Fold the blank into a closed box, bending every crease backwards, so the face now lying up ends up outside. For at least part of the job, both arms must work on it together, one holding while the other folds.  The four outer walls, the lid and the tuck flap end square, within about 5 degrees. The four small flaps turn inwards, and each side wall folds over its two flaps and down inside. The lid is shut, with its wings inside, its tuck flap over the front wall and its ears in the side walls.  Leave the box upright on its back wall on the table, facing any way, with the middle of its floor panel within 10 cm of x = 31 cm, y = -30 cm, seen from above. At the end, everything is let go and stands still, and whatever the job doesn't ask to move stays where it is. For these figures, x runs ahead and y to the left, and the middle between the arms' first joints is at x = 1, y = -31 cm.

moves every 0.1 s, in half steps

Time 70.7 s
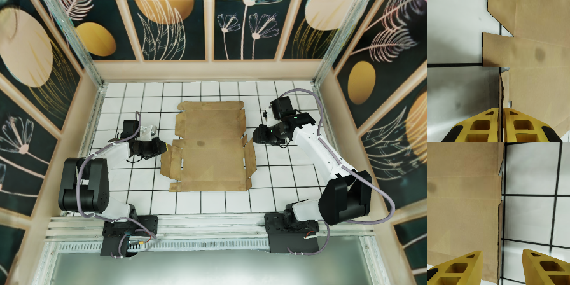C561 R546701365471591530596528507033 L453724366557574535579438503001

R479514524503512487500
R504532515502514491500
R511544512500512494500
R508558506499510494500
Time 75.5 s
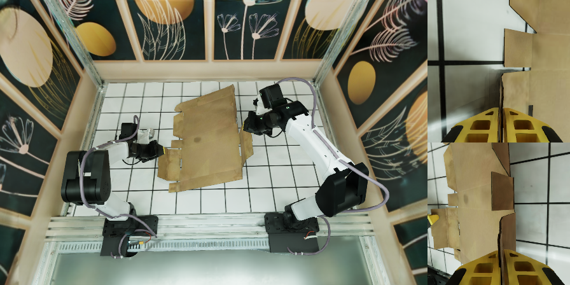C561 R531688370456584531588547500001 L449731366556576533580440505001

R432390493504500530500 L507496511507502488500
R426398494501500527500 L507494511505502488500
R424404495500498525500 L507492511505502488500
R421414498500498523500 L507492511505500488500
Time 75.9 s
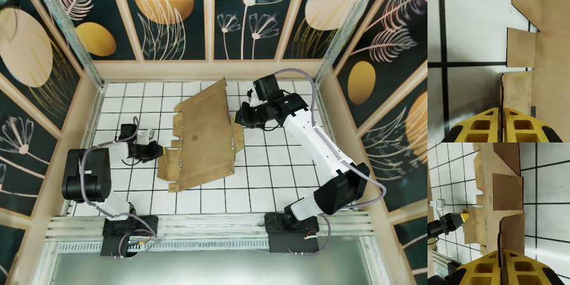C561 R521675370448579532583555500001 L448732366557575533579439504001

R418422496499498521500 L507490511505500488500
R418424496501498520500 L507490511506500490500
R416428495501500518500 L505490511506502490500
R416434495501500518500 L505490513505502488500
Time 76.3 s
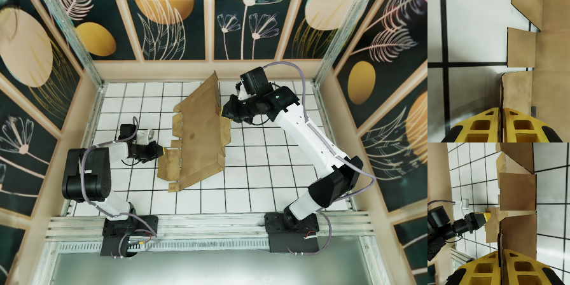C561 R509667370441575532579562500001 L448733366558575533578438505001

R416438495500500516500 L505490513505502488500
R414444495500500516500 L505488513506500490500
R410446494502498516500 L506486515508500490500
R414448493502498516500 L506484515508500490500
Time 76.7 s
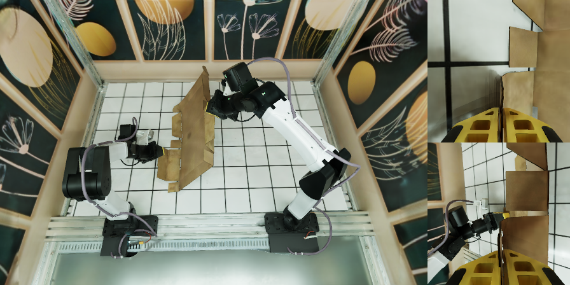C561 R496662370438572532575566499001 L448733366558574533578437505001

R437456496502498514500 L506486515508500490500
R445460495502498514500 L506486515508500490500
R449464494502498514500 L505488513506500492500
R445464494502498514500 L503490512505500495500
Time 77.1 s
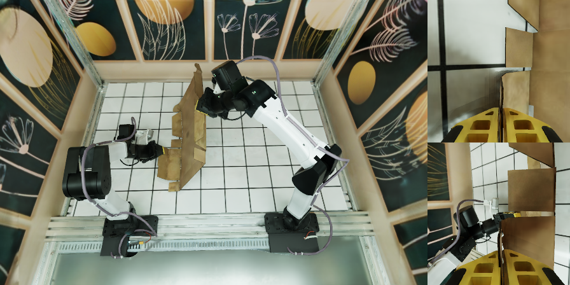C561 R488660370436570532573568499001 L448732366561572533575434504001

R447468495502498514500 L501492510
R455470495501498512500 L500494508
R466470494501498512500 L498496509
R468470496503498512500 L498496507
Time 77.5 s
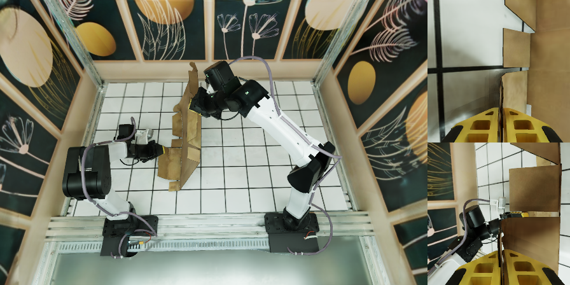C561 R483659370434568532572569499001 L449732367562571534574433504001

R468470496503498512500 L498498507
R466470494502498510500 L498498507
R466470496502498510500 L498498507
R470472495502498510500 L498498507
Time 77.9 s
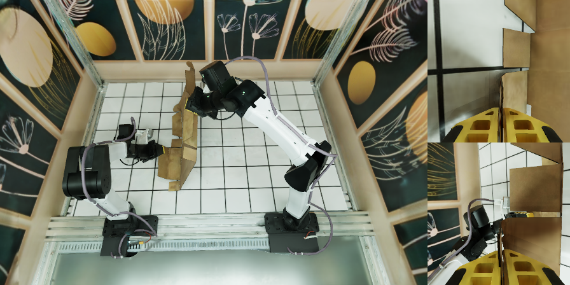C561 R480658370433567532571570499001 L449732367562570534574433504001

R478474493502498510500 L497498505
R482474494502498510500 L497498505
R484474494500498508500 L497498503
R484476494500498508500
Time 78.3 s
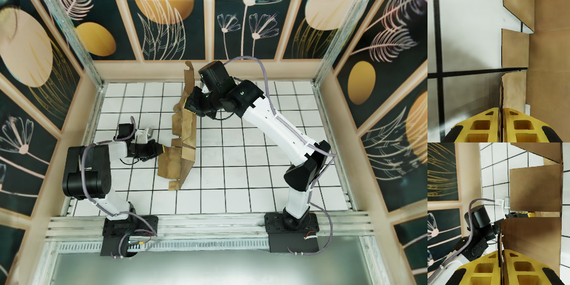C561 R479658370433567532571571499001 L448731368562570535574433503001

R486476493500498508500
R486478493500498508500
R488480493501498506500
R490486494
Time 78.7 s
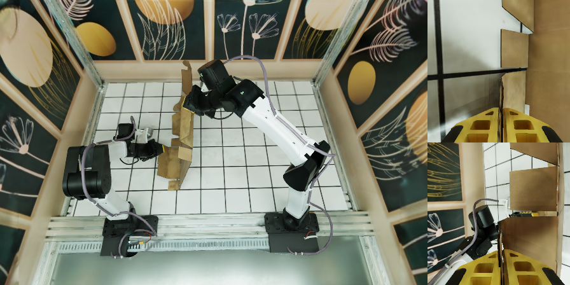C561 R478656370432565533569572499001 L448731368562570535574433503001

R495492495
R497498497
R497498497
R497498497
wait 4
R512500499
R525502500
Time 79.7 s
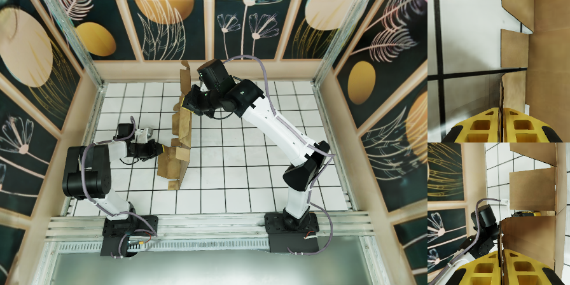C561 R478655370431565533568573500001 L448731368562570535574433502001

R554508501500498498500 L501500498499500502500
R582512499 L501500498499500504500
R581502496501498498500
R587492492504498499500 L502498500501500506500
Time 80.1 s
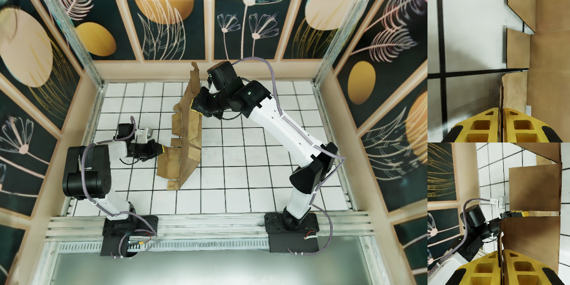C561 R485659370433567531570571498001 L448732368561571534575434503001

R589496492 L500498500501500506500
R595508492503498495500 L502496500501500506500
R597514492503496495500 L502494500502500508500
R597520492505496495500 L502492501501500506500
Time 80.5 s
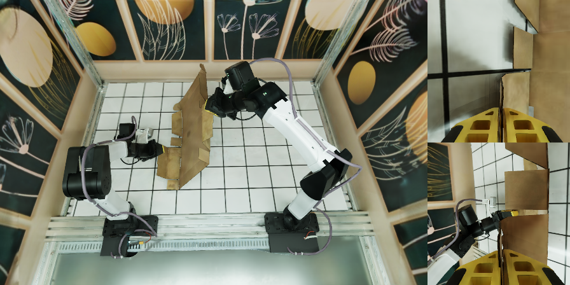C561 R497661371433568531571571498001 L448732368559573535577436503001

R597528492505498495500 L502492501501500506500
R595532490505498495500 L502496501
R589532492505496497500 L502496500499500504500
R582532491505496497500 L502496501499500504500
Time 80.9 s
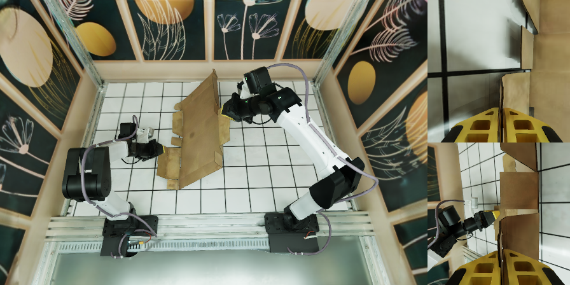C561 R511667371436570531573568497001 L448731368557575534579438503001

R580536492505496497500 L502494501501500506500
R580540492507496496500 L502494501
R576542491508496498500 L502496501501500506500
R574546491507496496500
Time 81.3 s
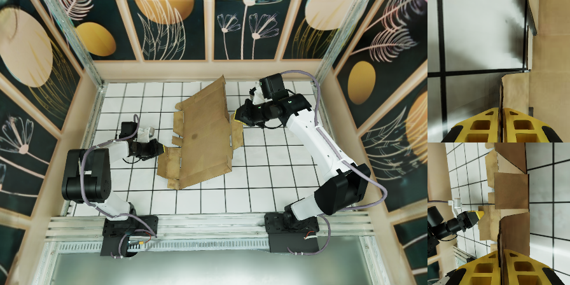C561 R523675371438572530575566497001 L448731368555576535580440503001

R572548492507496496500 L500498500500500506500
R568546493509496494500 L500498502
R568552491509496494500 L500496502501500506500
R566556491508496492500
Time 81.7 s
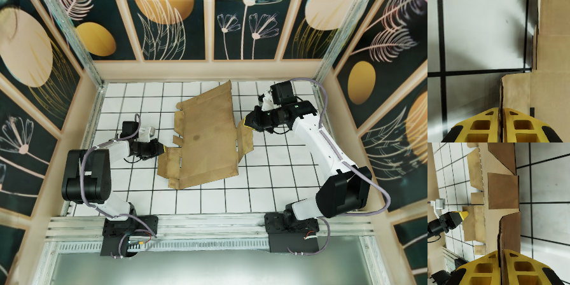C561 R532685371440574530577564497001 L449731368553577535582442504001

R562556492508496492500 L502496500501500506500
R558560493508496492500
R556566492508496492500 L502498500501502506500
R554564492508498492500 L500498502
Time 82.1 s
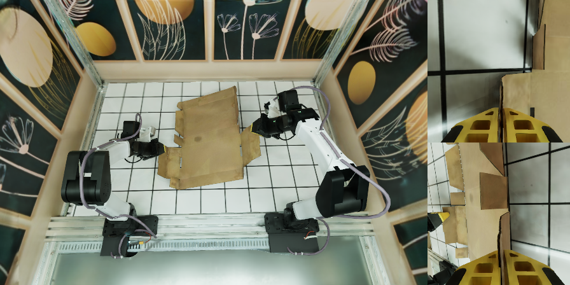C561 R540696371443577529580560497001 L449730368551579535583444504001

R550568493508498492500 L500498502500502506500
R546572494510498491500 L500498502501502506500
R544572495510496491500 L500498500500502506500
R540578496508496490500
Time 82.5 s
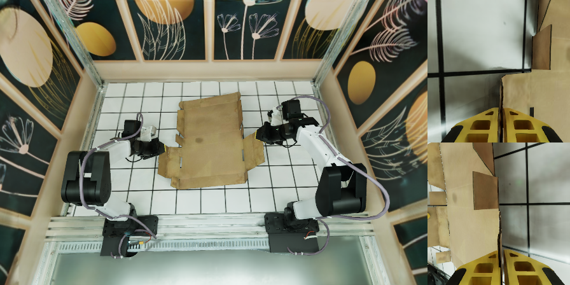C561 R546707370445578530582558498001 L449730368550579535584446503001

R537582499507496488500 L500500498500500506500
R533586500507496488500 L499500496500500506500
R529566499508498490500 L501502496
R527556499507498488500
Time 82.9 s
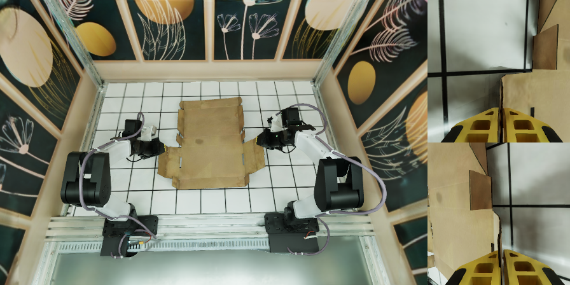C561 R548717370447579530583556499001 L449729368547581535586448503001

R525552500507498488500 L504500499
R525554500505498488500 L504500499499500502500
R526554497505500488500
R526546495505500488500
